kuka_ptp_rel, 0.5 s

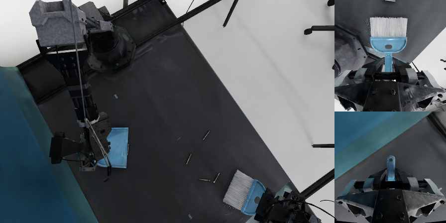R joints -25 26 13 -37 63 119, 268 -154 49, 45 -31 -84, -56 -83 1, 22. L joints -62 -20 52 4 57 -94, -177 357 97, 3 -5 -100, -87 -50 0, 24. Camera 11 9 792, -10 -15 -98, -85 53 0

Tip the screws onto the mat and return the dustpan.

R: PTP_REL {A1 7.27, A2 2.10, A3 -3.64, A4 2.80, A5 4.39, A6 4.13}
R: GRIP(0.0)
L: GRIP(0.0)
